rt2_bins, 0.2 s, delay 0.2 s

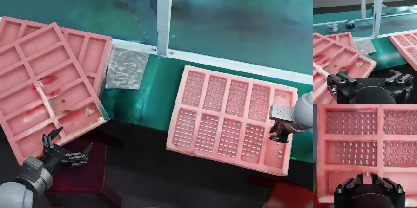R 464 -266 24, 0 9 -100, 100 -2 0, 20. L 300 341 176, 78 -21 -59, -26 -96 -1, 102. Camera 102 57 1249, 30 6 -95, 21 -98 0

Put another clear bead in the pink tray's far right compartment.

0 128 128 129 128 128 128 206 128 128 128 128 128 128 0
